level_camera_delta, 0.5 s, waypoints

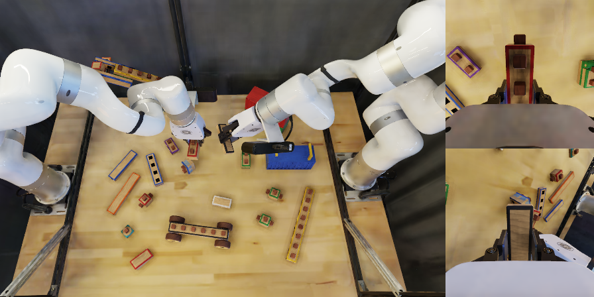R -2 778 418, -63 78 -2, -73 -60 -33, 31. L -111 876 457, 11 99 1, 99 -11 -10, 31. Camera 988, -2 90 44, 100 2 0

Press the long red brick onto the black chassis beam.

R467478442475519544488 L478429440524605479488
